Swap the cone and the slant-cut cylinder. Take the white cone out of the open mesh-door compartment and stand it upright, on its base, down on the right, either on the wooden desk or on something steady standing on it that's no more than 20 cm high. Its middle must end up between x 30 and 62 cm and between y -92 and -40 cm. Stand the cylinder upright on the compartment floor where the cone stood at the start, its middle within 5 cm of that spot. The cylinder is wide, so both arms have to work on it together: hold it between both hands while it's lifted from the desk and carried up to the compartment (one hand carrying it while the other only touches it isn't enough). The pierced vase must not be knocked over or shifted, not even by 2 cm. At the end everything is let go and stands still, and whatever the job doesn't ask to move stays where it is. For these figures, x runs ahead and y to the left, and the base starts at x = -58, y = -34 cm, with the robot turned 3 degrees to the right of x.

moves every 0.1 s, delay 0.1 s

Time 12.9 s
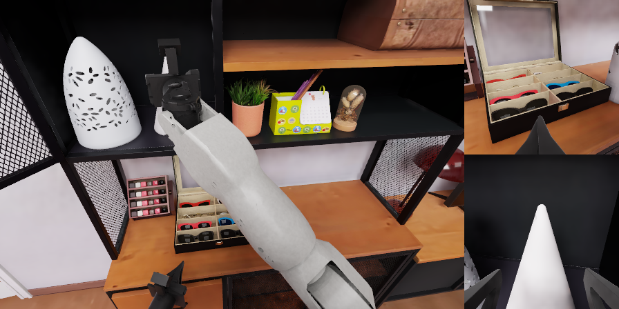C535 R459546399469501595595501531073e542612294 L463667344529500596596500471000e449652183 E500536

R490500528e506476519
R490493526e508472521
R493490521
R500493521
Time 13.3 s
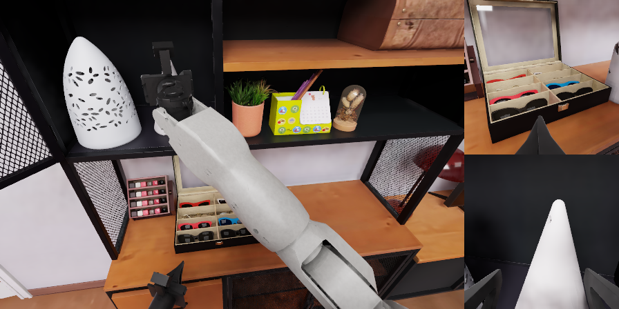C535 R454546408469501595595500531073e542606298 L463667344529500596596500471000e449652183 E500536

R499497510
R499500503e505495505
R498500499500499500460e505496504
R500498500501499500460
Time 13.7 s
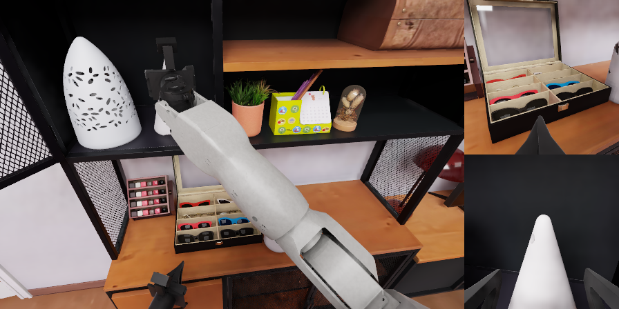C535 R454548411469502595595500531066e542603300 L463667344529500596596500471000e449652183 E500536

R504496502501501500460
R503497501500501500460
R501497500500500500460
R500497500500500500460
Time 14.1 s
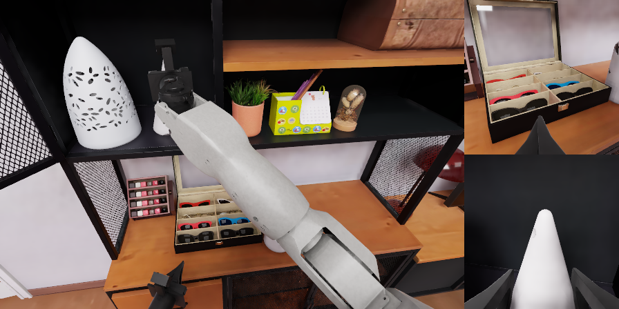C535 R454548412469502595595500531051e543603300 L463667344529500596596500471000e449652183 E500536

R500497500
R499498499
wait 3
R502490494
R504481488
R509483473
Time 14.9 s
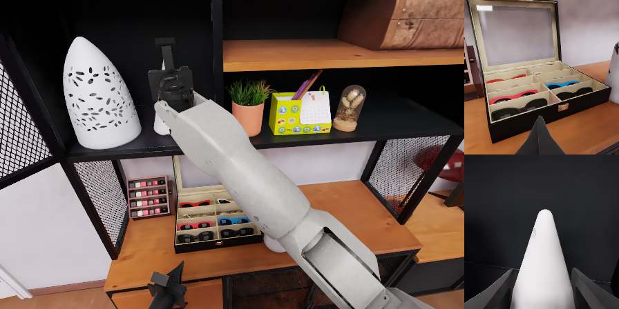C535 R455545410469503595595499531051e544603300 L463667344529500596596500471000e449652183 E500536

R512490461e519515496
R512500454e522521492
R515507457
R520507458500500500490
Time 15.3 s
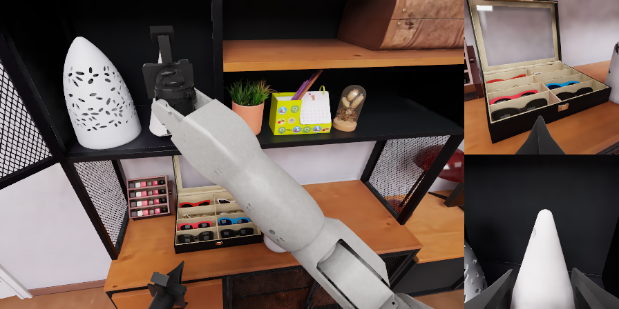C535 R459540394469501595595500531051e548607299 L463667344529500596596500471000e449652183 E500536

R516506454
R518504449500496501490
R521504446500493501490
R528509447499492500490 L501500501
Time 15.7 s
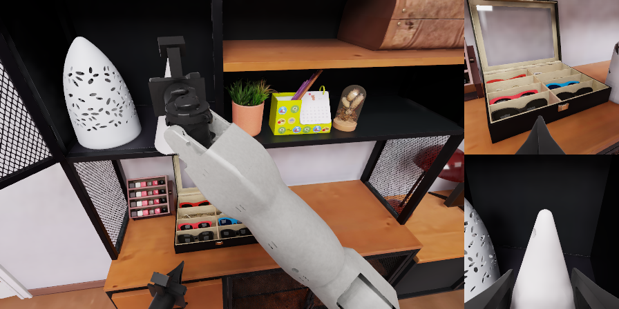C535 R466542375465501594594500535051e555618292 L463667344529500596596500471000e449652183 E500536

R538513452499494499490 L503500502
R551522470500499500490 L506501506500501500500
R559529484500503500490 L510503509500502500500
R566536499499506499490 L513501512500502500500
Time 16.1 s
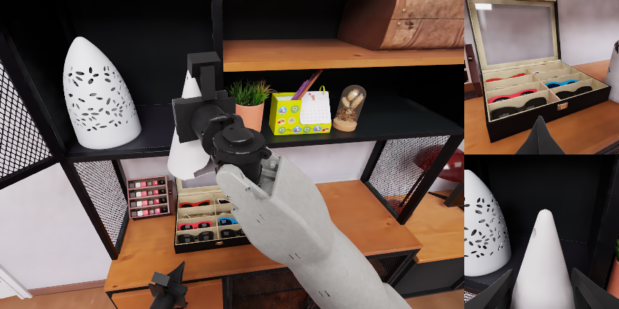C535 R481545358459500591591500541051e568628283 L464668344529500596596500471000e449653184 E500536

R568538507499508499490 L514500513500503500500
R566537508499508500490 L514501513
R566537507499508499490e553516460 L513502513501502500500
R566537507499508499490 L514502512500502500500
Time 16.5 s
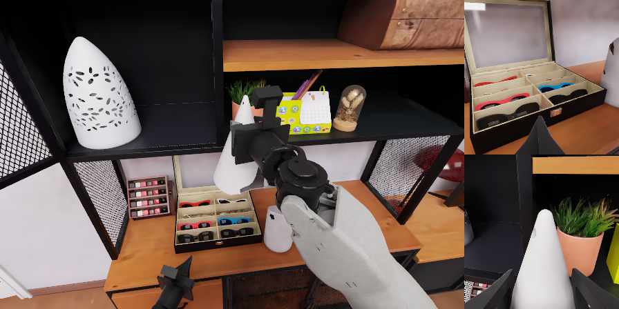C535 R508558360468501595595501532051e590635271 L469668349532500595595500468000e450654189 E500536

R566537506500508499490 L515502512500502501500
R564538506500507499490 L515500513501503501500
R567538506499508499490 L514501513
R567538506499508499490 L513501513500502500500
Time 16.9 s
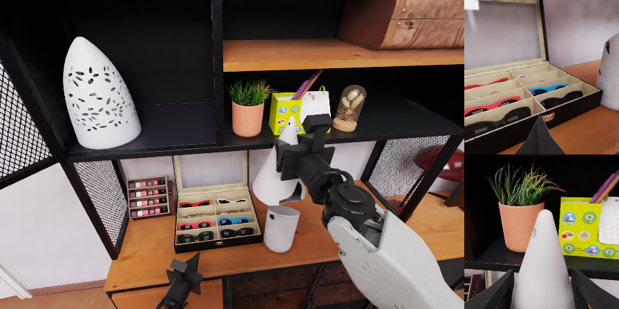C535 R534570363478501598598501522051e610638255 L475669354535500594594500465000e451655194 E500536

R564538505499507499490 L515501512
R563539506499507499490e531498454 L516501513500502500500
R564541508499508499490e524498456 L516501513500503500500
R561544511499508499490 L518502514500503500500
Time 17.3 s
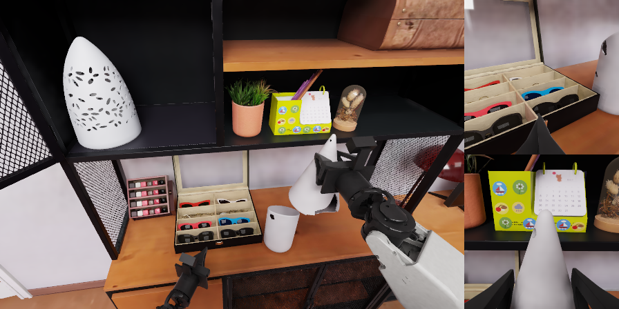C535 R560583366488500599599501512051e625636238 L480670358538500593593500462000e453656200 E500536

R555548513498507499490 L520502514501503500500
R553549518498507499490 L526502514501503500500
R551548522499507499490 L529502514500504500500
R542551527499506499490e494505493 L531501515500504500500
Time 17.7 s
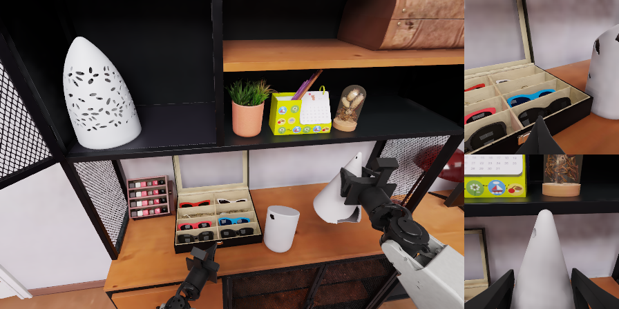C535 R582600372498501600600501502051e631635228 L489672363542500591591500458000e456656206 E500536

R536552529500506499490e487509500 L533501515501504500500
R528552533500505501490 L536502515501504500500
R520553536500504501490 L538503514500504500500
R518550539500504500490 L538502514500504500500
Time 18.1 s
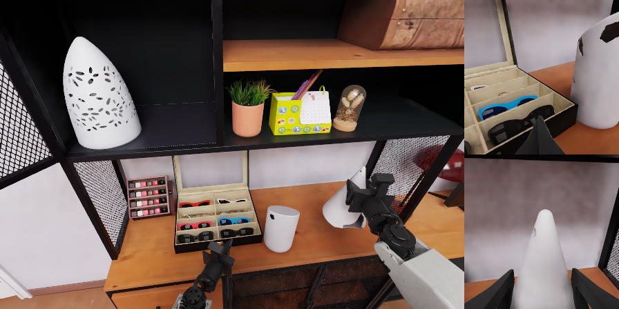C535 R596621385505502600600500495051e627637229 L502674368547500588588500453000e460657214 E500536

R517548540501505500490 L538501514501504500500
R515547538501504500490e471510527 L536501514501504500500
R512548536501503501490 L534501513500503500500e505497522
R506549526 L522500509e498498516
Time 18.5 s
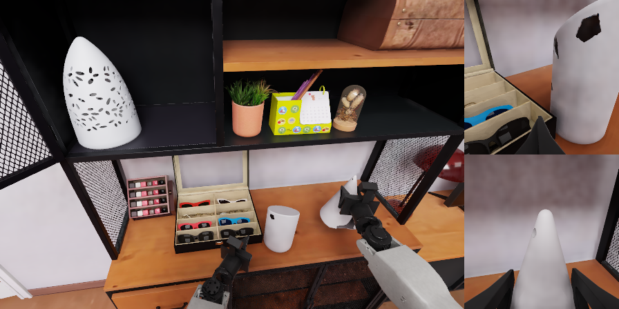C535 R604644401511502599599500489051e617641239 L519676374552500585585500448000e465656222 E500536

R502548519 L510498506501502500500
R499538510 L497499504
R500530506 L495503502
R498517503 L498502500
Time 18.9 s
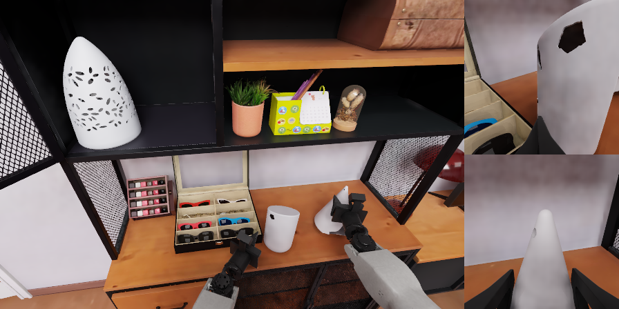C535 R604661406511502599599501489051e610643245 L522675376554499584584500446000e466656226 E500536

R500512502
R499504501
Le494500501
Le494500501
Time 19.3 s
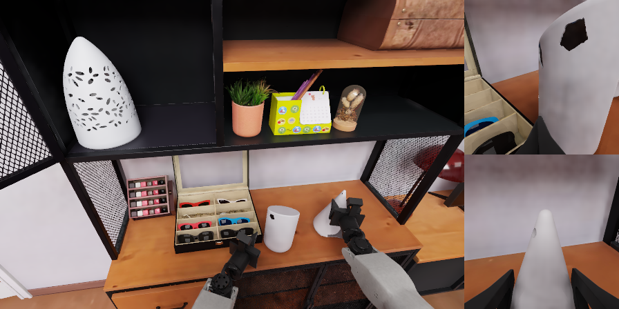C535 R604665406512502599599500488051e608643246 L522675376554499584584500446000e465656226 E500536

hold
hold
hold
hold
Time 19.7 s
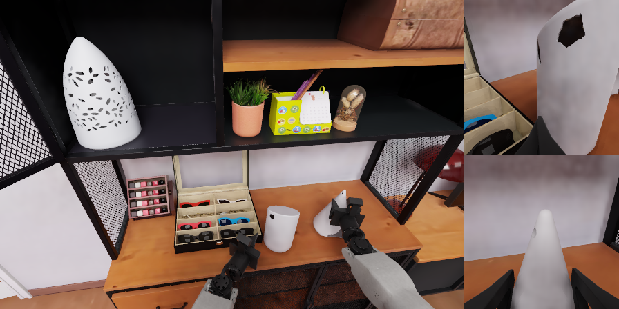C535 R604664406512502599599500488051e608643246 L522675375554499584584500446000e464656226 E500536

hold
R500500500500501500522
R500500500500501500522
R500500500500500500520
R500505499498500500505
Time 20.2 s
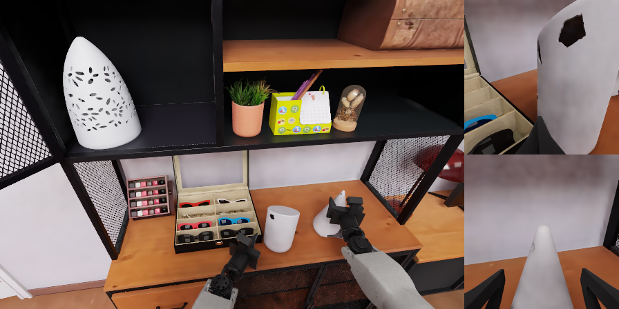C535 R604662407512500599599500488069e608643246 L522675375554499584584500446000e464656226 E500536

R501507498
R501505498
R501503499
R498503482
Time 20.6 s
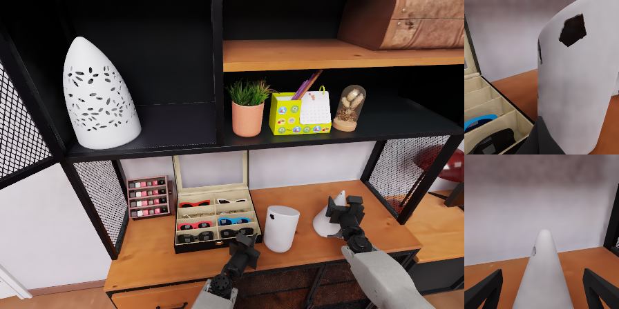C535 R604662407512500599599500488072e609643244 L522675375554499584584500446000e464656226 E500536

R496503466
R493508455
R495513453
R485512456499499499490
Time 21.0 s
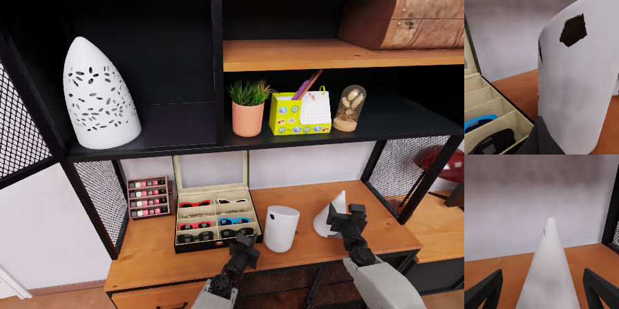C535 R601662395512500599599501488072e611645235 L522675375554499584584500446000e464656226 E500536

R476511460500499500490
R464513467500498500479e489509471
R455514472500497500485
R451515474500497501477
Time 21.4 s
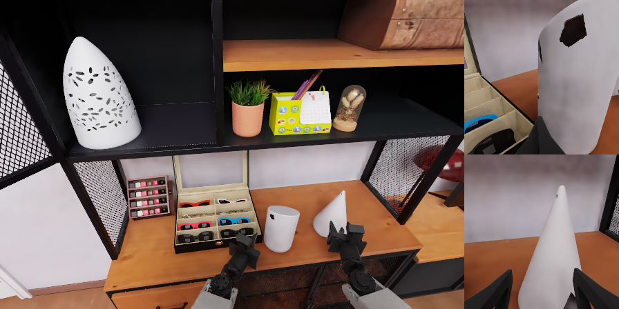C535 R592667381511501599599499489050e612647222 L522675375554499584584500446000e464656226 E500536

R452514475500497501486
R456512476500497501478
R457513475500497501486
R455513475500497500477
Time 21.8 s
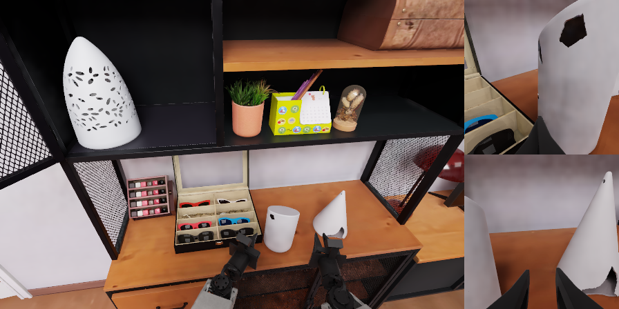C535 R571673370506500600600499494015e604650216 L522675375554499584584500446000e464656226 E500536

R454513475500498500485e476508483
R472507485e482506489
R489503494
hold
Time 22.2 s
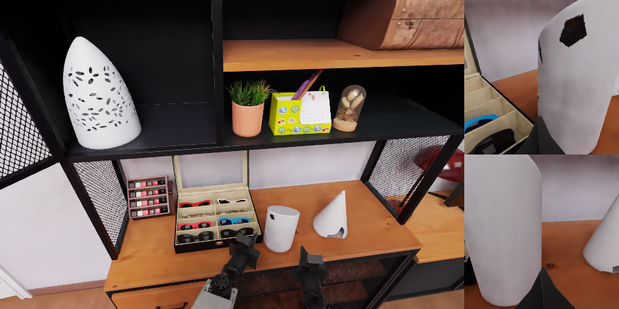C535 R558677363503502600600500497000e598652211 L522675375554499584584500446000e464656226 E500536

R506497502
hold
R498501499
R498501499
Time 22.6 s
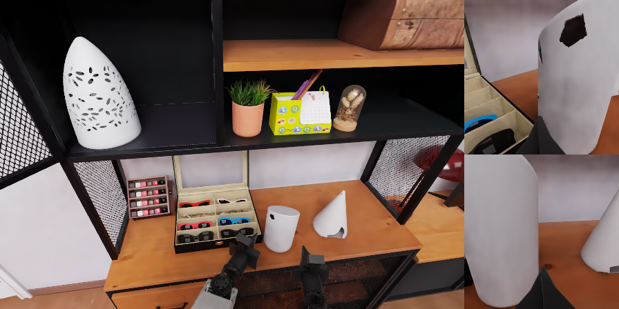C535 R560677364504501600600499496000e599652211 L522675375554499584584500446000e464656226 E500536

hold
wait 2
R503500517 L505500517
R507500534 L510500533
R510497544 L514496543
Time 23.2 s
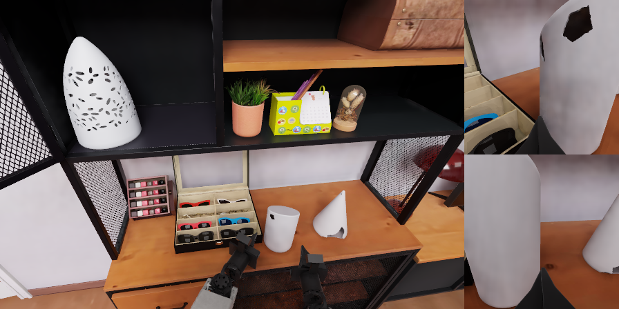C535 R560678366503501600600499497000e598652214 L522678378554501584584500446000e465655229 E500536

R510493545 L518491543
R505496538 L519492535
R501497532 L518496527e506489532
R497498524 L517498517e502492523
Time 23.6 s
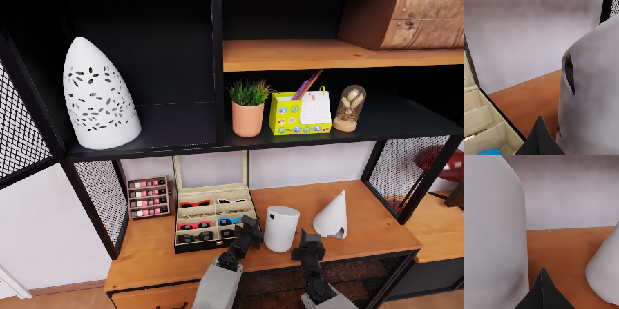C535 R563676383504500600600499496000e595652227 L527675394553499585585500447000e470651245 E500536

R493498518 L516501510
R491499510 L510501504
R489500505 L511501499
R489500503 L511501496
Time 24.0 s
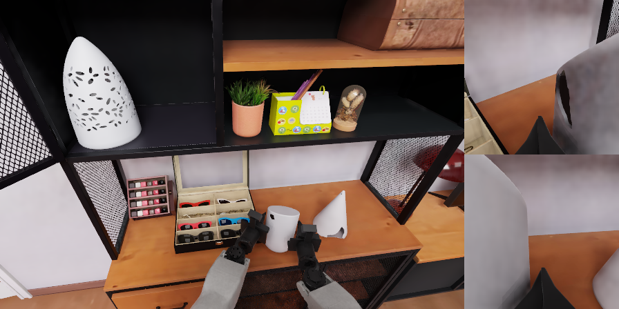C535 R561675389504500600600499496000e592652233 L532675398554499584584500446000e471648251 E500536

R489501503 L513501495e496500501
R492501502 L511501496e495500501
R493500501 L507502496
R491501500 L506502496
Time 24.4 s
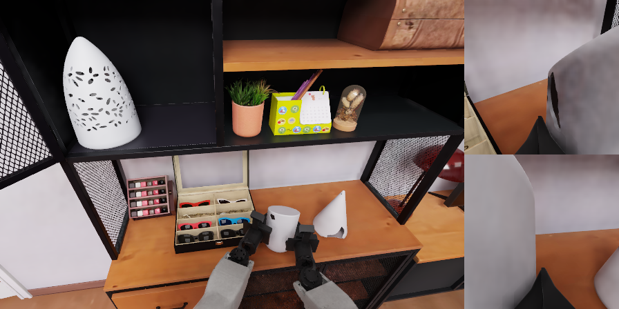C535 R561676389506500600600500494000e590652234 L534675397552498585585500448000e470648251 E500536

R492501500 L506501497
R492501500 L506501497
R493501500 L506501497
R494501500 L506501497
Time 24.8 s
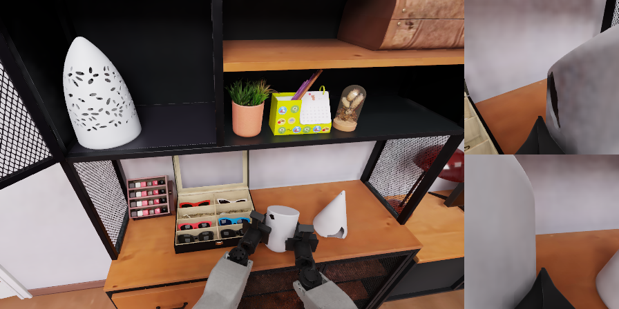C535 R560676389506500600600500494000e590652234 L533675398552498585585500448000e470648251 E500536

R494501499 L506500498
R495501499 L505500498
R495502499 L505500498
R496501500 L505500498
R496501500 L505499498
R496501499 L504500498
R496501499 L504500498
R495501499 L504500498
R496501499 L504500499
R496501499 L504500498
R496501500 L504500498
R496501500 L504500498
R496501499 L504500498
R495491499 L504490498
R495482500 L505480498
R495472500 L505473497
R495466501502498501500 L506467498
R496473502503498501500 L507475498e493501500
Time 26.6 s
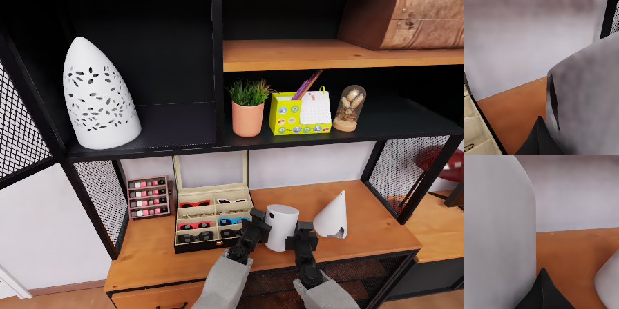C535 R560673389506504600600498494000e591652233 L533672397552502586586500448000e469649250 E500536

R496482502503498501500 L507485499e494500502
R495490501503499501500 L505493498
R494491501503499501500 L505493499
R495490502503499501500 L506493498
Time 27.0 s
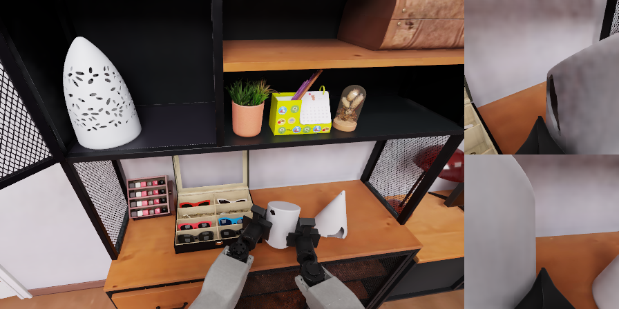C535 R560670389506504600600499494000e592652233 L533668397552502586586500448000e467649250 E500536

R495490501503499501500 L506493498
R495490501503499501500 L506493498
R495490501503499501500 L506493498
R495489501503499501500 L506493498
R495490501503499501500 L506493498
R495490501503499501500 L506493498
R495490501502498501500 L506493498
R495490501502498501500 L506493498
R490477489503497501500 L501479485501499499500
R486463476503496501500 L496466471501498499500
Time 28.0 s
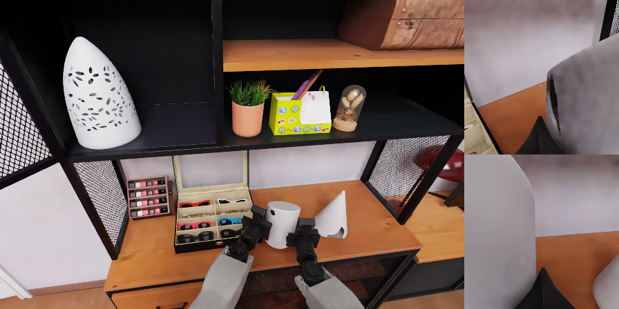C535 R560669389505504600600499495000e593652232 L533668397551502586586500449000e466650248 E500536

R484456470503495501500 L494457463503498498500
R483460468502494500500 L493462461502498498500
R481458470502494500500 L491460464501498499500
R479454473502494501500 L489456466502498499500
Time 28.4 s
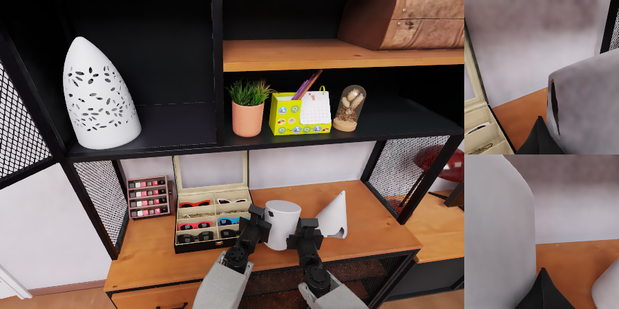C535 R555656378501504600600499499000e598652224 L528654385546502589589501454000e461654236 E500536

R474450477503494501500 L485454470502498499500
R470448480503493502500 L482452473502498498500
R467447485502493502500e493502500 L478451478501498498500
R464446488502493502500e488503505 L476450481501498498500
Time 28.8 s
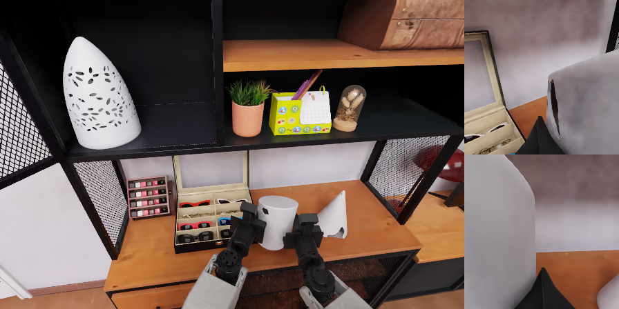C535 R547640369495504600600498505000e600652220 L519638375541502591591501459000e456656226 E500536

R461444491503494502500 L474449485502497498500
R460443494503493502500 L472447487502497498500
R460443495503493502500 L473448488501498498500
R460442495503493503500 L473448488501498498500
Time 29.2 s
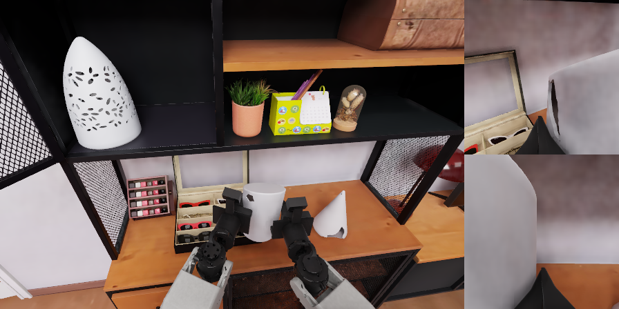C535 R532620366488504599599497512000e594653226 L504618370533502594594502467000e452656223 E500536

R460443495502493503500 L473448488502498498500
R460443494502493503500 L474448488502498498500
R460443494502493503500e470499528 L475447488502499498500
R460443494503493503500e467497529 L475447488501499498500
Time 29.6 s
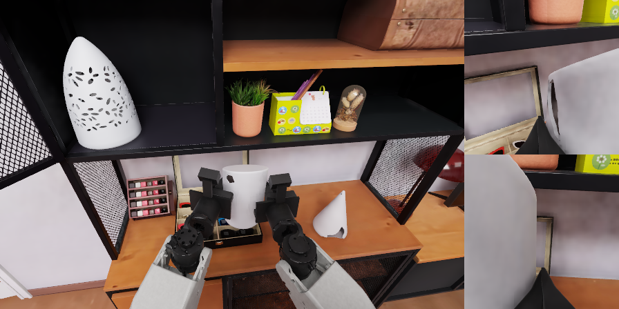C535 R520604365483504598598497517000e586652235 L492602367527502596596502473000e449655225 E500536

R459444494502493504500 L474448488501499498500
R459445494502493504500 L474449489502499499500
R458448494502493503500 L473451490502499499500
R457451494502492503500 L472454490502499498500
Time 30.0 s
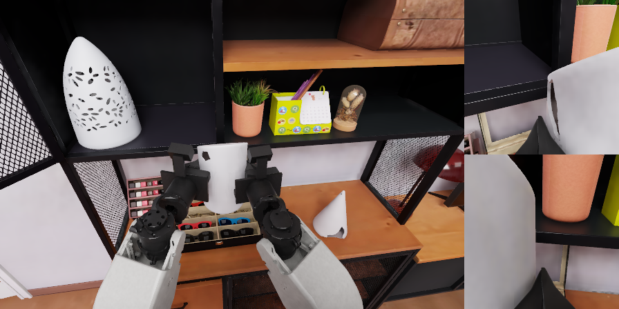C535 R506585364477503597597497523000e573651246 L478584363521502598598502479000e447654231 E500536

R456454495501492504500 L471457490502499498500
R455457496501493503500 L471459491502498499500
R455460496501493503500e478481536 L471461492501499499500e476490522
R455462496501492503500e483479537 L471463493502499499500e471488522
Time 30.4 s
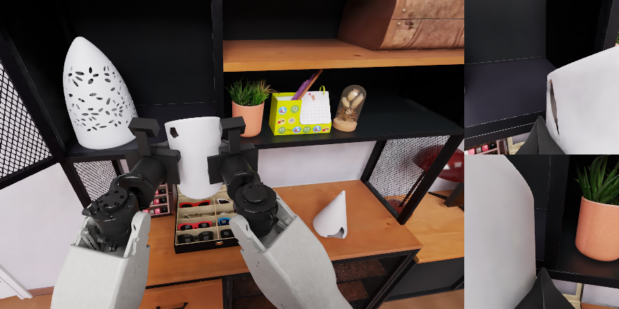C535 R489569363471503596596498529000e560645259 L461567360513502599599499487000e442651239 E500536

R454464496501491502500 L471465493502499500500
R453465496501492503500 L470466493501499500500
R453465495500492503500e478475531 L469465492501499501500e426470510
R451466494500491503500e483472534 L467464492501500501500e426467507
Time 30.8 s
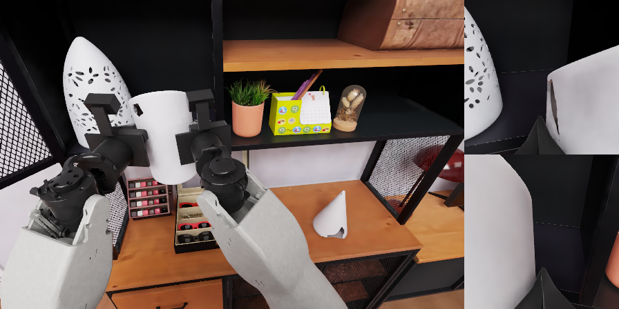C535 R476559364466503594594498534000e553638269 L448558359507501600600499493000e429646245 E500536

R465475494501492502500 L481473493e449475504
R481485493501494503500 L496483494501503500500e471485502
R492494494500496503500 L507494496500504500500
R494499496499497502500 L510498497500504499500
